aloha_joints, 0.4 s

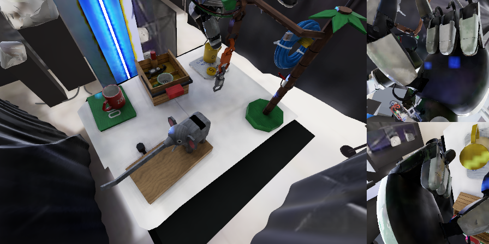R joints -9 -125 107 -131 82 -13, 312 208 81, 27 8 -96, 90 -38 22, 60, tips 12 114 79, 15 28 84, 15 73 13, 34 72 4, 50 73 -9. L joints 31 -35 61 27 -50 59, 494 231 255, 30 -49 -82, 49 -66 57, 33, tips 35 -105 68, 35 -44 70, 19 -73 9, 32 -72 -5, 47 -70 -19. Camera 668 -182 402, -41 33 -85, 60 80 2
[0.538, -0.611, 1.064, 0.475, -0.870, 1.037, 0.35, 0.035, -0.105, 0.068, 0.035, -0.044, 0.070, 0.019, -0.073, 0.009, 0.032, -0.072, -0.005, 0.047, -0.070, -0.019, -0.150, -2.187, 1.875, -2.279, 1.438, -0.232, 0.60, 0.012, 0.114, 0.079, 0.015, 0.028, 0.084, 0.015, 0.073, 0.013, 0.034, 0.072, 0.004, 0.050, 0.073, -0.009]

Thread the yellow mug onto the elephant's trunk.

[0.538, -0.611, 1.064, 0.475, -0.870, 1.037, 0.39, 0.035, -0.105, 0.068, 0.035, -0.044, 0.070, 0.019, -0.073, 0.009, 0.032, -0.072, -0.005, 0.047, -0.070, -0.019, -0.156, -2.204, 1.895, -2.283, 1.447, -0.233, 0.67, 0.012, 0.113, 0.079, 0.015, 0.029, 0.084, 0.015, 0.073, 0.013, 0.034, 0.072, 0.004, 0.050, 0.073, -0.009]
